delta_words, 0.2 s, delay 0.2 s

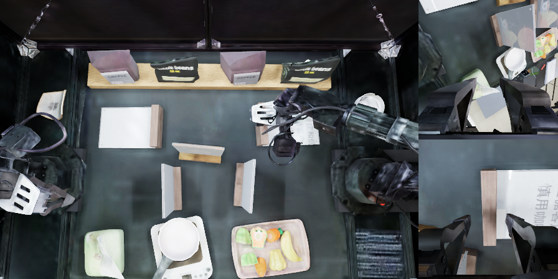R 168 779 168, -13 99 0, 99 13 3, 45. L -302 579 -36, 41 90 -10, 87 -42 -27, 33. Camera 865, 0 99 14, 100 0 0

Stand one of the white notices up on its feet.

R left 2 down 29 tipaway 0 open 1 L right 0 tipaway 0 open 1
